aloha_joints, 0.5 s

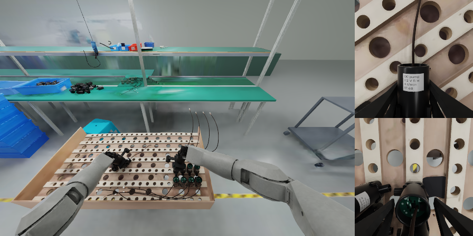R joints -53 -15 90 56 -15 -30 45, 590 63 80, -2 30 -95, 100 0 -1, 64. L joints 35 39 -49 -34 21 18 42, 647 484 34, 32 -25 -92, -56 -83 3, 45. Torso joints -195. Base. Camera 157 59 927, 77 0 -64, 0 -100 0
[0.612, 0.672, -0.853, -0.590, 0.360, 0.321, 0.733, 0.50, -0.920, -0.264, 1.563, 0.982, -0.262, -0.518, 0.778, 0.71, -0.195, 0.000, 0.000, 0.000]

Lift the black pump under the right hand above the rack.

[0.582, 0.722, -0.841, -0.726, 0.375, 0.401, 0.725, 0.37, -0.927, -0.278, 1.563, 1.028, -0.262, -0.537, 0.778, 0.74, -0.195, 0.000, 0.000, -0.001]
